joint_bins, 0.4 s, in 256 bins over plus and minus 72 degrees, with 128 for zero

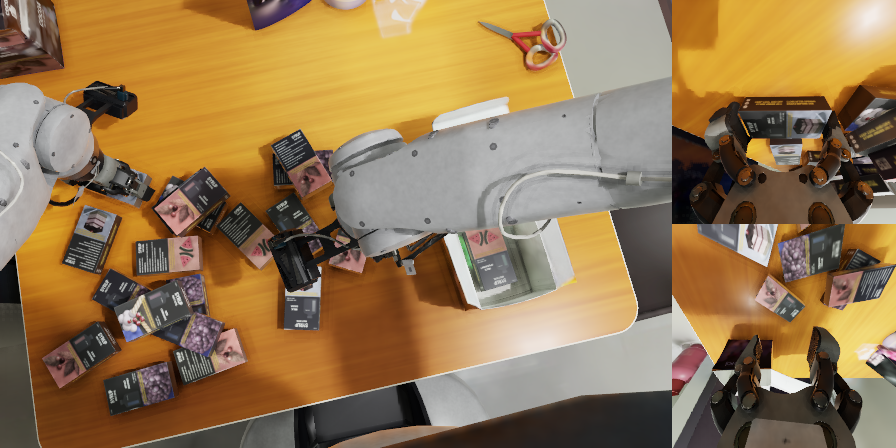R joints 35 -81 -44 -105 1 -15 46, 344 -40 128, 6 3 -100, 97 21 6, 66. L joints 10 -57 10 -51 4 -12 -63, 504 310 12, 0 -1 -100, -52 -85 1, 103. Camera 220 19 881, 17 -3 -98, -20 -98 0

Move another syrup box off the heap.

115 114 138 150 158 162 139 144 128 128 128 128 128 128 128 194
